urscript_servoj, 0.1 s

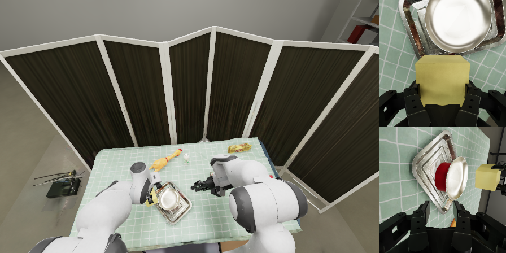R joints -5 8 9 -146 74 126 72, 415 -65 122, 0 80 -60, -9 60 79, 38. L joints 3 -15 -10 -161 -3 146 16, 369 213 145, 1 2 -100, -91 -42 -1, 57. Camera -58 -17 1161, 70 -2 -71, -4 -100 0
servoj([-0.0823, 0.1422, 0.1602, -2.5468, 1.2997, 2.1964, 1.2550]) # right
rq_move(141) # right
servoj([0.0592, -0.2634, -0.1801, -2.8041, -0.0453, 2.5461, 0.2795]) # left
rq_move(83) # left

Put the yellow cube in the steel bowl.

servoj([0.0040, -0.2145, -0.2503, -2.7394, -0.0878, 2.5281, 0.1616]) # left
rq_move(204) # left
